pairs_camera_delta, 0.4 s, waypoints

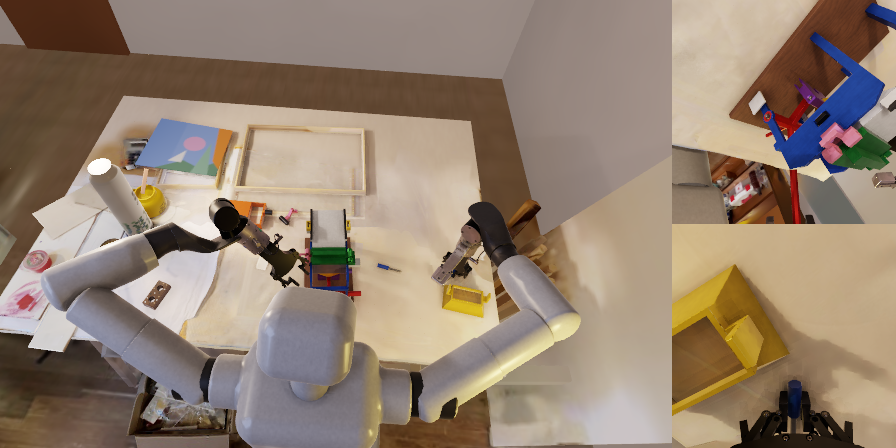R 368 152 1294, -4 58 81, -73 -58 37, 11. L -96 134 1057, 61 60 51, 65 -75 10, 31. Camera 1152, 3 -57 -82

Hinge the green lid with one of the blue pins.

R: position x=+1 y=-45 z=-65 rotation rx=+0.0 ry=-0.1 rz=+0.0 grip=-11
